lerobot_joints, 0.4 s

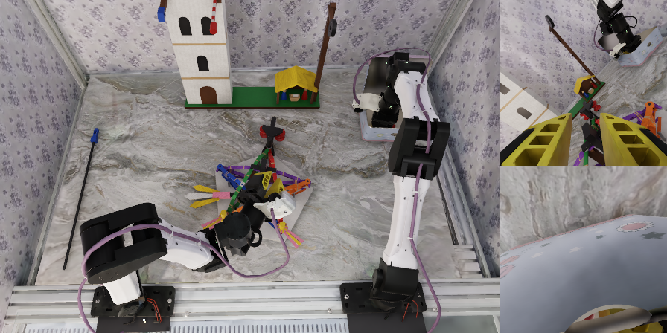R joints -10 148 135 -72 0 -82, 514 -390 22, 9 -1 -100, 95 -30 9, 25. L joints -71 100 31 69 -41 41, 246 -42 175, 88 -48 2, -35 -67 -65, 26. Camera -152 2 953, 49 1 -87, -1 -100 -2
{"right_j1.pos": -9.6, "right_j2.pos": 147.9, "right_j3.pos": 135.3, "right_j4.pos": -71.8, "right_j5.pos": -0.2, "right_j6.pos": -81.6, "right_grip.pos": 26, "left_j1.pos": -71.3, "left_j2.pos": 99.9, "left_j3.pos": 31.3, "left_j4.pos": 69.1, "left_j5.pos": -41.3, "left_j6.pos": 40.8, "left_grip.pos": 28}

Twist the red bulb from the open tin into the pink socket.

{"right_j1.pos": -9.7, "right_j2.pos": 147.9, "right_j3.pos": 135.4, "right_j4.pos": -71.1, "right_j5.pos": -0.2, "right_j6.pos": -81.8, "right_grip.pos": 27, "left_j1.pos": -71.3, "left_j2.pos": 99.9, "left_j3.pos": 31.3, "left_j4.pos": 69.1, "left_j5.pos": -41.3, "left_j6.pos": 40.8, "left_grip.pos": 27}
